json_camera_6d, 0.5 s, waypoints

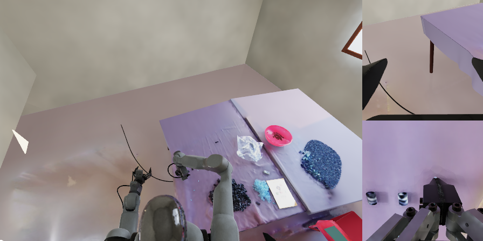R 0 477 1386, 2 69 73, -91 31 -27, 2. L -283 360 1282, 9 -50 86, 100 7 -7, 98. Camera 1348, -2 -68 -73
{"right": {"position": [0.000, 0.477, 1.386], "rotation": [0.409, 0.658, -0.632, -0.912, 0.309, -0.270], "gripper": 0.002}, "left": {"position": [-0.283, 0.360, 1.282], "rotation": [0.025, -0.863, -0.505, 0.995, 0.068, -0.067], "gripper": 0.098}}

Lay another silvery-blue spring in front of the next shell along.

{"right": {"position": [0.000, 0.468, 1.371], "rotation": [0.421, 0.655, -0.628, -0.907, 0.315, -0.280], "gripper": 0.014}, "left": {"position": [-0.283, 0.360, 1.282], "rotation": [0.025, -0.863, -0.505, 0.995, 0.068, -0.067], "gripper": 0.098}}
